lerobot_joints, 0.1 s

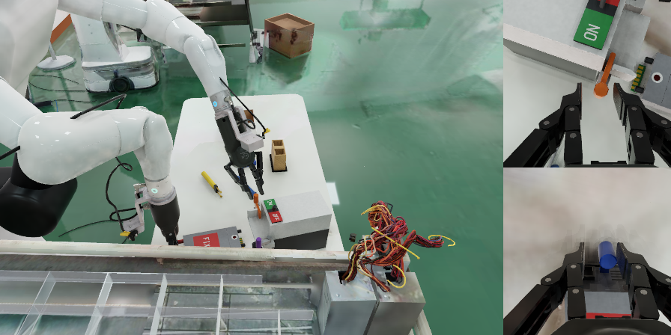R joints 97 -65 -95 78 -108 -74 -50, 363 -179 23, 1 0 -100, -31 95 0, 33. L joints -99 80 78 -56 102 47 -74, 579 -38 140, 36 -46 -81, -79 -61 -1, 32. Camera 623 -801 876, -5 77 -64, 100 6 -1
{"right_j1.pos": 97.0, "right_j2.pos": -65.3, "right_j3.pos": -95.0, "right_j4.pos": 78.2, "right_j5.pos": -108.1, "right_j6.pos": -73.8, "right_j7.pos": -49.7, "right_grip.pos": 33, "left_j1.pos": -98.6, "left_j2.pos": 80.3, "left_j3.pos": 78.1, "left_j4.pos": -56.2, "left_j5.pos": 102.4, "left_j6.pos": 46.7, "left_j7.pos": -73.6, "left_grip.pos": 32}

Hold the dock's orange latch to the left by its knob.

{"right_j1.pos": 96.2, "right_j2.pos": -65.6, "right_j3.pos": -95.2, "right_j4.pos": 77.3, "right_j5.pos": -108.4, "right_j6.pos": -73.1, "right_j7.pos": -50.2, "right_grip.pos": 27, "left_j1.pos": -97.9, "left_j2.pos": 81.0, "left_j3.pos": 78.1, "left_j4.pos": -55.1, "left_j5.pos": 102.6, "left_j6.pos": 45.6, "left_j7.pos": -73.5, "left_grip.pos": 29}
